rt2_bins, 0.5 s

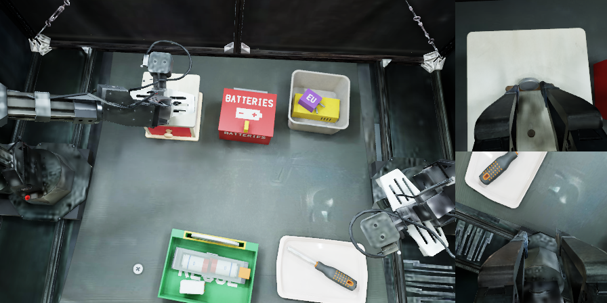R -88 -302 224, -7 12 -99, 88 47 0, 31. L 211 171 119, 58 0 -82, -1 -100 0, 23. Camera -182 12 923, 30 0 -95, 4 -100 1

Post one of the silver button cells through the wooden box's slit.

0 128 128 128 128 128 128 141 125 128 129 127 101 128 212
